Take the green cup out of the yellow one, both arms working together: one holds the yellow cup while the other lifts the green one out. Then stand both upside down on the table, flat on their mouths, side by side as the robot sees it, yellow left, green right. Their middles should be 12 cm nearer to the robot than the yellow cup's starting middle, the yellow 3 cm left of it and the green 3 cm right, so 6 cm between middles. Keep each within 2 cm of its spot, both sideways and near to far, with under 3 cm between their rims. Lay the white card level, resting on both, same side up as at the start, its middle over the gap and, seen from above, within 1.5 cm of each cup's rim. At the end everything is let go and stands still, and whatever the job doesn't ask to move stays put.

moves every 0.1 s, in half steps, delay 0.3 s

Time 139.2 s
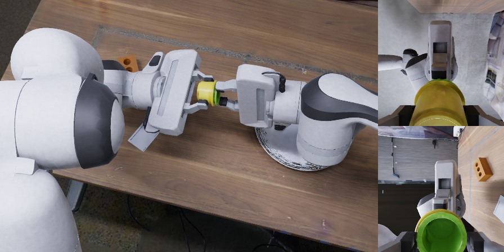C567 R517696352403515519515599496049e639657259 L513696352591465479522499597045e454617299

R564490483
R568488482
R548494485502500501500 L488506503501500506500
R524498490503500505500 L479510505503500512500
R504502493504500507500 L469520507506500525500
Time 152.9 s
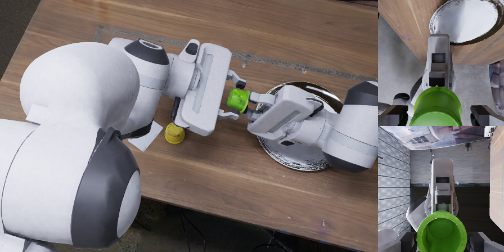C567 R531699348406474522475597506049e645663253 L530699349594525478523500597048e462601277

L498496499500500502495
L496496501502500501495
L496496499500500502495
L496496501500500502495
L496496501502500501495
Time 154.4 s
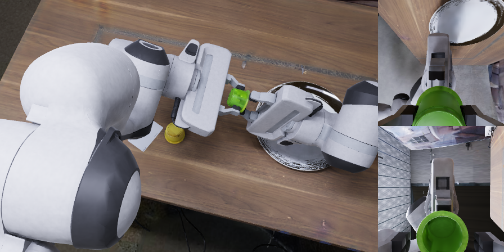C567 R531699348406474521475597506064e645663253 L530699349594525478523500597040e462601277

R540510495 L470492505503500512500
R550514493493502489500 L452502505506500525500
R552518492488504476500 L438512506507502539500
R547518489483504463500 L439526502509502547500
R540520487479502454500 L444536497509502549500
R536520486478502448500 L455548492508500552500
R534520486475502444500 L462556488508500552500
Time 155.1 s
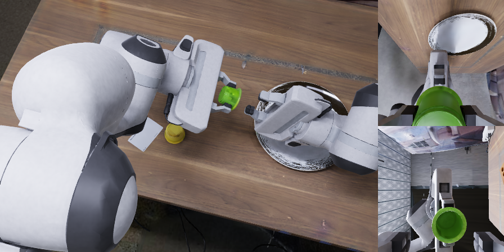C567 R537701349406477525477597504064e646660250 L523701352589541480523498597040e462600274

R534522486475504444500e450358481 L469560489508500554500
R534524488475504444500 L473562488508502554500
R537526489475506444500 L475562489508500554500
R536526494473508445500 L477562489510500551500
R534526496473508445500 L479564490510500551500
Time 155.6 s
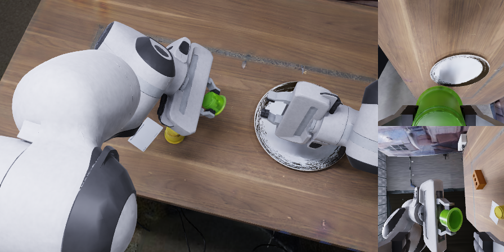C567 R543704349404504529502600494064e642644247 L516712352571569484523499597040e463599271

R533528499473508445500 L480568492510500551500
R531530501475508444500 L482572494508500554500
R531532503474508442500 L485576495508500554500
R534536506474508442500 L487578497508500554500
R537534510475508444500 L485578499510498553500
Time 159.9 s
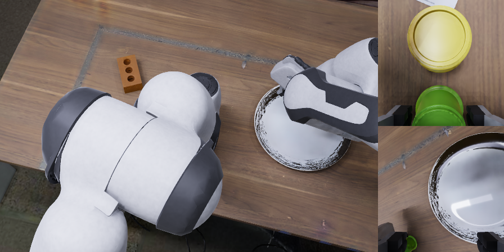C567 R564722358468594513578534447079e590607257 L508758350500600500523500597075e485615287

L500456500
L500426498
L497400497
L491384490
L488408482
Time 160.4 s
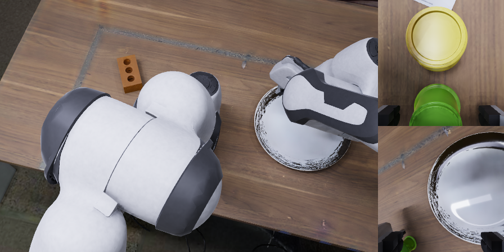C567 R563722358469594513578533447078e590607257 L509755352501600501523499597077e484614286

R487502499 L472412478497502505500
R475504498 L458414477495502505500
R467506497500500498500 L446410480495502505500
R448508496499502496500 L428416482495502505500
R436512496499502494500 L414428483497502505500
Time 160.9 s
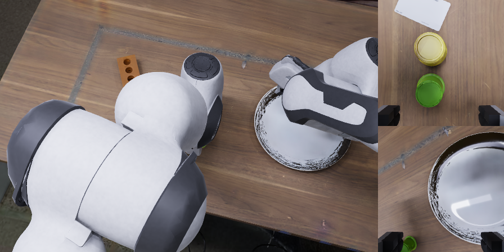C567 R562722358469594513578533447078e589607257 L508740354502600502522498597077e479606278

R427514496498502492500 L403440481497502503500
R424514499500502492500 L395456483495504503500
R422516502501502494500 L392464484495506503500
R425516503501504494500 L390470486495506503500
R448514506 L420478484495508503500
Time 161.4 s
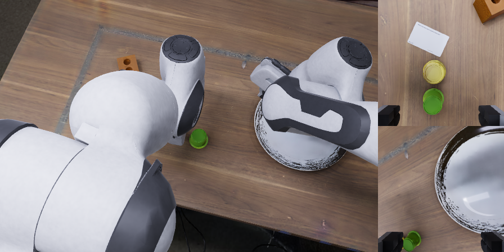C567 R550724357473596509580528446078e584608259 L496729356501600502520498598077e471601272

R448518508503504497500 L422478483495508503500
R445520509501502498500 L420478484495508503500
R432524510501502496500 L406476485494508501500
R445522511 L424480483496508501500
R441524510 L420478484496506501500
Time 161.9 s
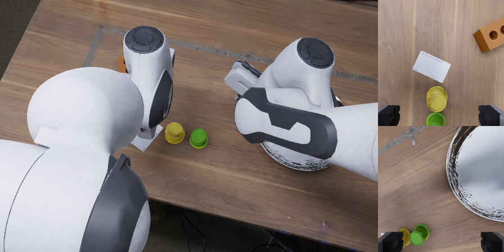C567 R539724355478597508580523445078e578608260 L480726357501600502520498598077e464598270

R438526508500502498500 L418478484494506501500
R430528508499502496500 L408476484494508501500
R445526509 L428480484494508501500
R438526506498502499500 L425478485494508501500
R438526506498502499500 L423478487494508501500
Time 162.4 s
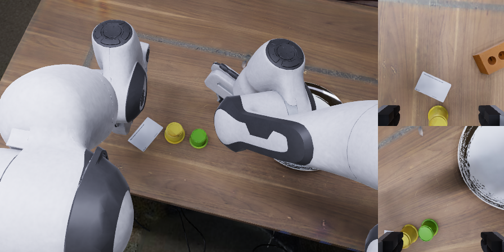C567 R527726355482598508581519444078e573609262 L465723359501600502520498598077e460598269

R430526506497502497500 L411476490494508501500
R444524507 L430478490494506501500
R440524506495500497500 L426478490494506501500
R438526506495502495500 L422476493494508501500
R430528506495502495500 L411476496494508501500
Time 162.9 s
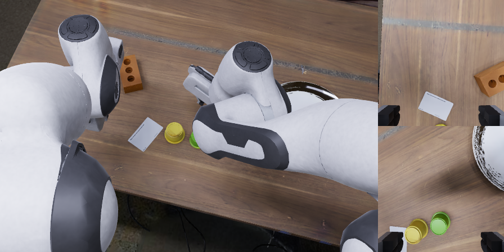C567 R516727354485599508581517444078e568612265 L451721360501600502520498598077e457597268

R444526507 L431480493494508501500
R440526506495500497500 L426480492494506501500
R438528506495500497500 L425480495494506501500
R428528507495502495500 L413480496494506501500
R442526505 L431484495492506502500
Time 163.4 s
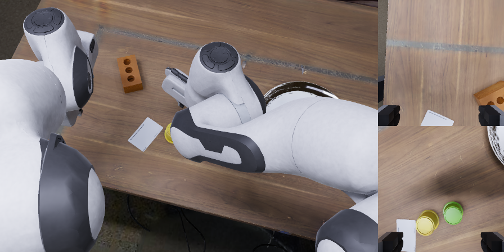C567 R505729353489599506581513443078e562615267 L438718362500600503520497598077e454597268

R438530506495500497500 L427486496492506500500
R436534507495500497500 L424488499492506500500
R428538508495502495500 L412488502492506500500
R442534507e460540522 L432492499494506499500
R439540510495500497500 L430492500494506499500
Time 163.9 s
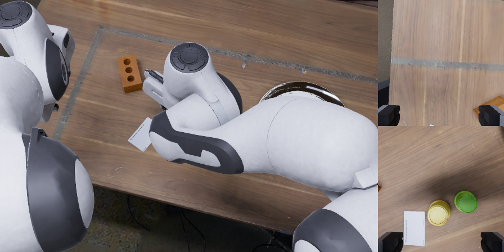C567 R494731353492600504581509442078e556618269 L424715363500600503521497598077e451597268

R441544510495500497500 L431492502493504497500
R439546510495502497500 L427490503493504497500
R445544509495502497500 L433490501493504497500
R451546511 L454494498493504497500
R458546514495500497500 L479498497493504497500
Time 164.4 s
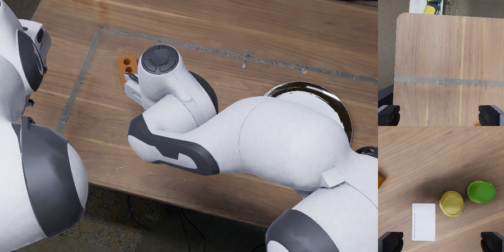C567 R484734353496600503581505441078e549623271 L410713365499600503521497598077e449598271

R464546514 L493500496493504497500
R470544513 L498502492493504497500
R474540512496500499500 L500502492493504497500
R478538509 L500500490493504497500
R478534509 L500500490493504497500
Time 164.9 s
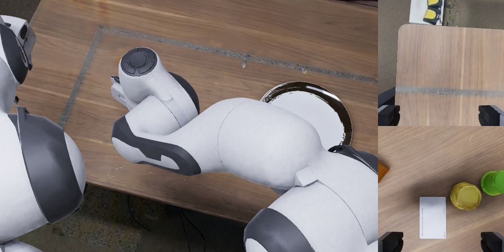C567 R477739353498600502581502441078e544629273 L405712366499600503521498598077e449599273

R477534507498502499500 L500498492493504497500
R477534507 L500498492493504497500
R481530506 L500498492495504497500
R487526505 L500500490495504497500
R491522504 L500500490495504497500
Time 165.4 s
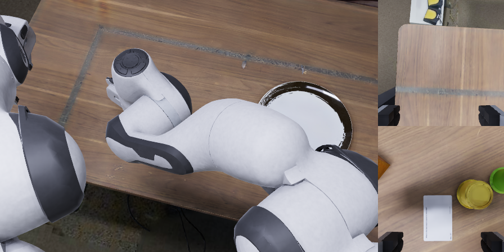C567 R474742354500600501580501441078e542633275 L405712366499600502521498598077e449599273

R495520503 L500500490495504497500
R495518503 L500500490495504497500
R494520501 L500500490495504497500
R494520501 L500500490495504497500
R494520501 L499498494
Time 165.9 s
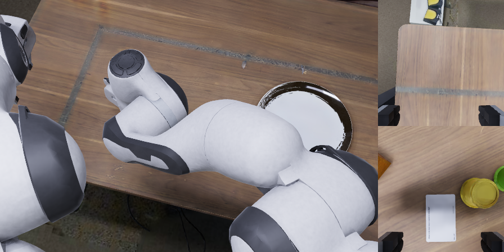C567 R473743354500600501580500440078e541634275 L405712366499600502522498598077e449599273

R494520501
R494520501
R494518501
R494512501
R496506501
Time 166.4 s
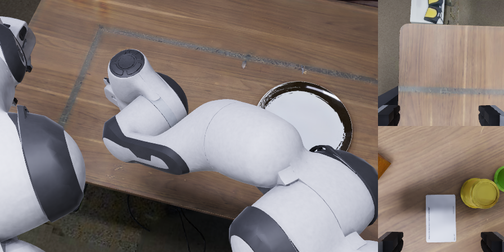C567 R473743355500600501580500440078e541635275 L404712365500600500523500597077e449599273

hold
R498496499
R498496499
R497496497
R499496496
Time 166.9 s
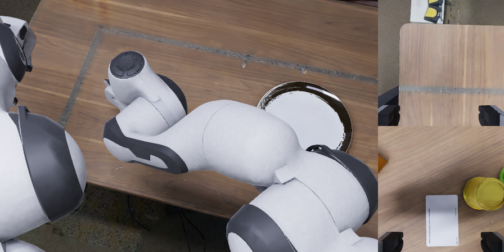C567 R473746355500600500580500440078e540637276 L405712365500600500523500597077e449599273

R499496496
R499498496
R499498496
R499498496
R501498496
R501498498
R501498498
R503520505498498500460
R508540515498498500460
R510560524498496500463
R514574532500496502484
R511564530500496502505
R508548525
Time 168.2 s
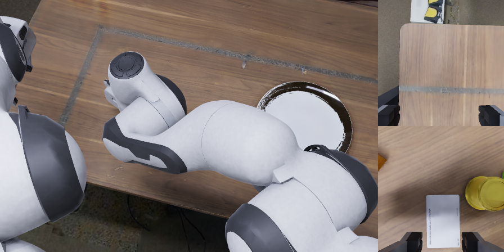C567 R472749355500600500580499440019e540640277 L405712364500600500523500597077e449599273

R502530518503496503500
R499516515505496503500
R499510513505496503500
R498508511505496505500
R498510511505496505500
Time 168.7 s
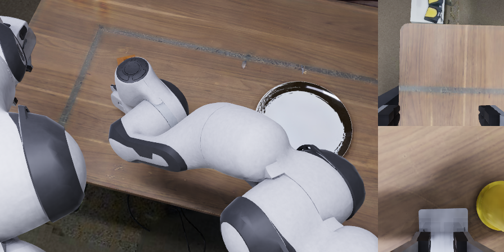C567 R474758358501600498580497440023e539647280 L405712364500600500523500597077e449599273

R498512509505496503500
R500512508505496503500
R500512508505496503500
R498514509505496503500
R498516509505496503500
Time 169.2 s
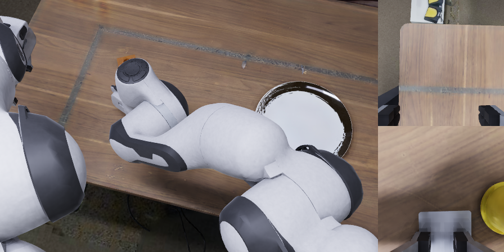C567 R474760358501600498580498440023e539648280 L405712364500600500523500597077e449599273

R498522509505496503500
R500528508505496503500
R500528508505496503500
R500528508505496503500
R496528499505492503500
R489526490505488503500
R483526473503482505500
R475528454503478505500
R471526435501474506500
R469526419501472504500
R472526404499472502500
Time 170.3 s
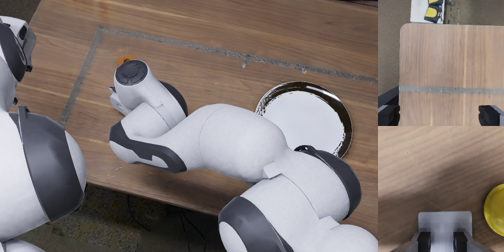C567 R473760358502600500583499444023e538648280 L405712364500600500523500597077e449599273

R478526394497472503500
R483526391495472503500
R491526389495470503500
R495526390494470501500
R499526389494472501500
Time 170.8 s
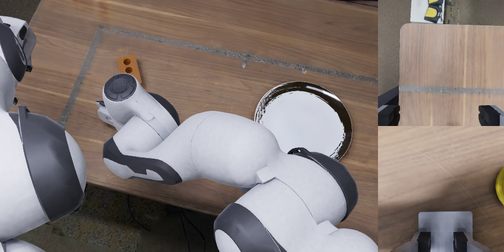C567 R467760349501600502590500456023e537645278 L405712364500600500523500597077e449599273

R499526387494472501500
R500526387494472501500
R501526391494472501500
R503526399494476501500
R505526406494478501500
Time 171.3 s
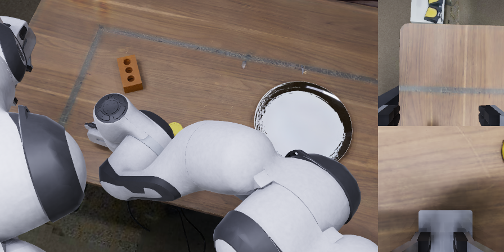C567 R463760338500600502595500470023e536640275 L405712364500600500523500597077e449599273

R511526424494484501500
R512526429494488501500
R514526435494490501500
R512526436496492501500
R512526436496492501500e492486485
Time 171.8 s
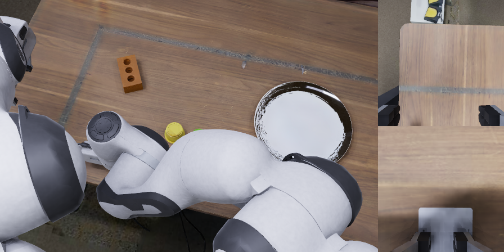C567 R461760329500600502598500479023e535637273 L405712364500600500523500597077e449599273

R511526434494494501500
R512526436494494501500
R513526442496496501500
R515526449
R516526455
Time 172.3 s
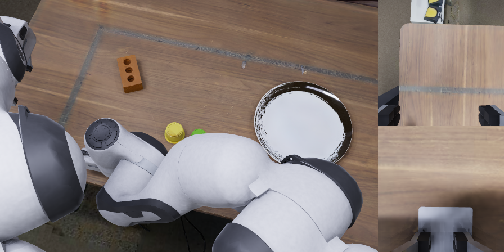C567 R460760325500600502598500482023e535636272 L405712364500600500523500597077e449599273

R517526457
R517526459
R517526459
R517526459
R517526459
R517526459
R510508479
R500490500500500500500
R501474498
R501460494
R501458477498502499540
R503460460496502499540
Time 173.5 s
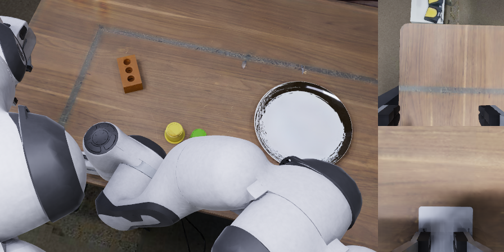C567 R459760324500600502599501483023e534635271 L405712364500600500523500597077e449599273

R503468444496502499540
R507476433496504499519
R510486428496504499507
R512490429496504501500
R514488445
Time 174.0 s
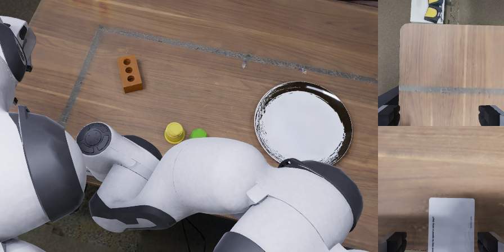C567 R457756320500600502599500483078e534633269 L405712364500600500523500597077e449599273

R515498460497504503500
R514504472499504504500
R513510476499506504500
R510508481499504506500
R509510486499504506500
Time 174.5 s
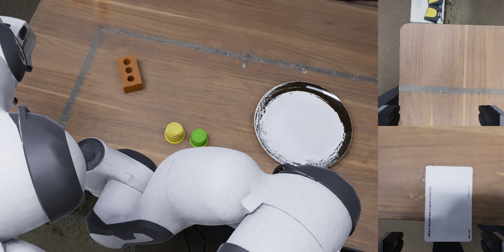C567 R457757313502600500599498483078e533631267 L405712364500600500523500597077e449599273

R508514490499504506500
R509518494501504506500
R509516496501504506500
R508516498
R509516502
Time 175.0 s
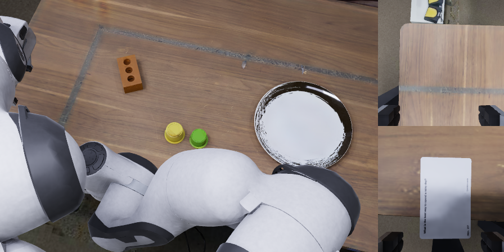C567 R457759311502600499598498483078e532631267 L405712364500600500523500597077e449599273

R506512501
R504508501
R502504500
hold
hold
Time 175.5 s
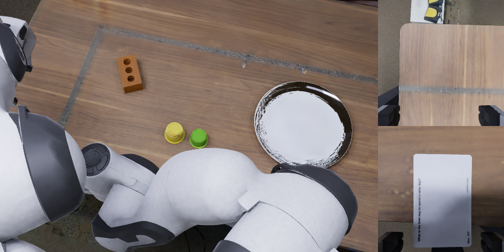C567 R458762311502600499598498482078e532632268 L405712364500600500523500597077e449599273

R502502500501502504495
R503502497501502504495
R505502497500502502495
R505502495500502502495
R505500495499502502495
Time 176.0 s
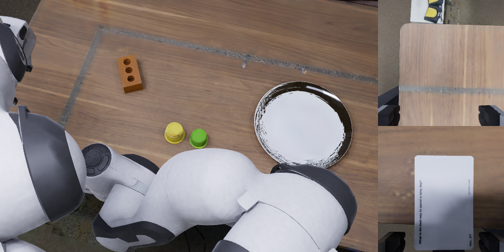C567 R458762312501600500598499482070e532633268 L405712364500600500523500597077e449599273

R505500495499502502495
R505500495499502502495
R505500495499502502495
R505500495499502502495
R505500495499502502495
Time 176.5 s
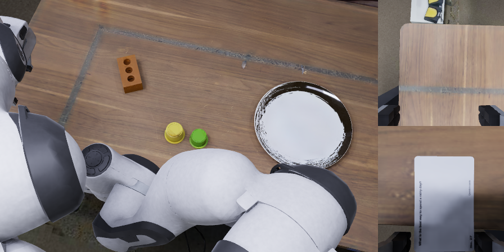C567 R458762312500600500598500482055e532633268 L405712364500600500523500597077e449599273

R505500495498502500495
R505500495500500500495
R505500495500500500495
R505478495500500500509
R505454495
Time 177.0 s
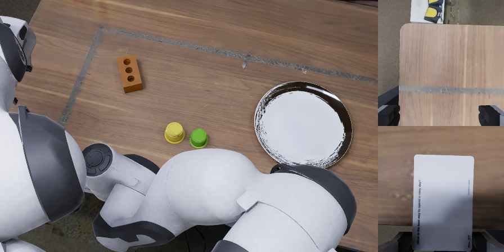C567 R458762312500600500598500481054e532633268 L405712364500600500523500597077e449599273

R509430496500484500500
R512408497500470500500
R527402502498456499500
R543404509497450495500
R560422521497446495500
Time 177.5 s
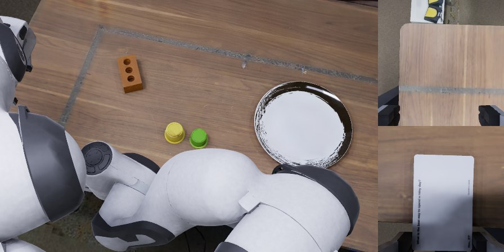C567 R456757313498600501599502485054e534630267 L405712364500600500523500597077e449599273

R572440526497444495500
R577460531497442495500
R579474533499442494500
R579480533499442494500
R578482533501440494500
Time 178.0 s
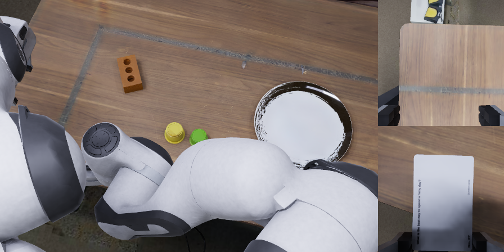C567 R464745319497600500599503515054e542623267 L405712364500600500523500597077e449599273

R576482534501440494500
R574482536501440494500
R572482537501440494500
R572480537501440494500
R574482536501440494500
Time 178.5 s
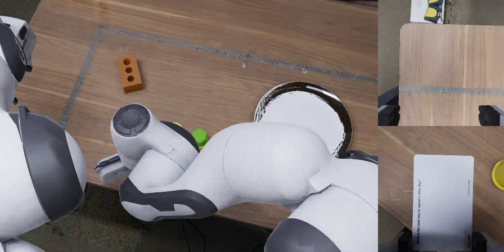C567 R477745327497600500588503547054e551622270 L405712364500600500523500597077e449599273

R574482536499440494500
R575484538499440494500
R573484539499440494500
R571486539501440494500
R569488540499440494500
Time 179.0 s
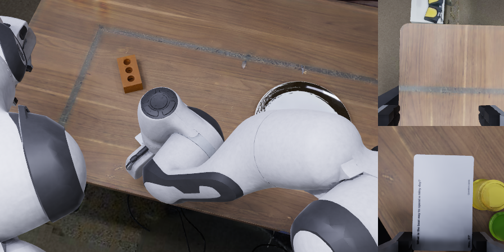C567 R489744336497600500567502574054e559621272 L405712364500600500523500597077e449599273

R567494540499442494500
R565498542499442494500
R556512538499454496500
R545522533497468497500
R532528530497478497500
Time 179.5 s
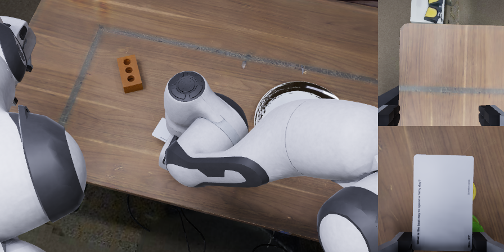C567 R502742344498600501539500592054e566622274 L405712364500600500523500597077e449599273

R522528526497484497500e507526521
R516524525499486496500e505524519
R516518523499488496500
R509516521501490498500
R506516519501492498500
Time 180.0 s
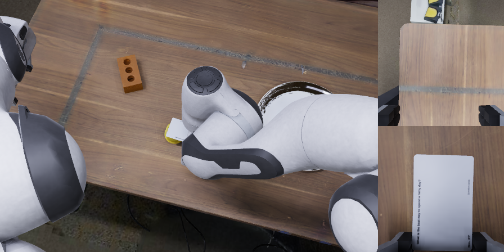C567 R509747347499600499527501596054e570624277 L405712364500600500523500597077e449599273

R504518518501494498500
R502518516501494498500
R502518516501494498500
R500514516503494497500
R500508516503494497500
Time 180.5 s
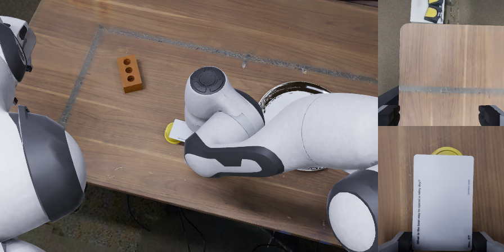C567 R510750348499600498526502596054e570626278 L405712364500600500523500597077e449599273

R500504516503494497500
R500500516503494497500
R500500516503494497500
R502500516503494497500
R501500514503494497500
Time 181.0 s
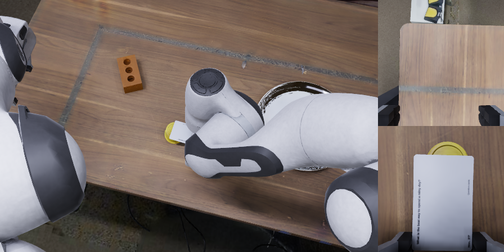C567 R510752348499600498526502596054e570628279 L405712364500600500523500597077e449599273

R501502514503494497500
R501500514503494497500
R501500514503494497500
R501500514503494497500
R501502514503494497500
R501500514503494497500
R501502512
R500502510
R500502510
R500502510
R500502510
R500502510
R500502510
R502500508
R501500506
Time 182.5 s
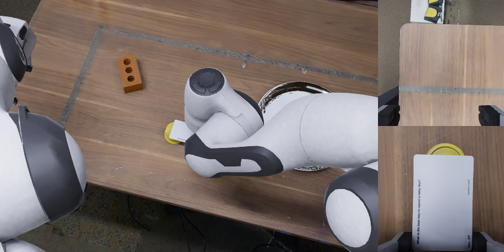C567 R510752349500600499525501597054e570628279 L405712364500600500523500597077e449599273

hold
hold
hold
hold
R502500500500498498524
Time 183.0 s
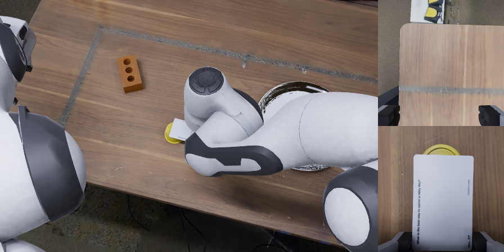C567 R510752350500600500524500597054e570628280 L405712364500600500523500597077e449599273

R502498500500500498524
R501498498500500500514
hold
R501478498
R501460498
R501420498
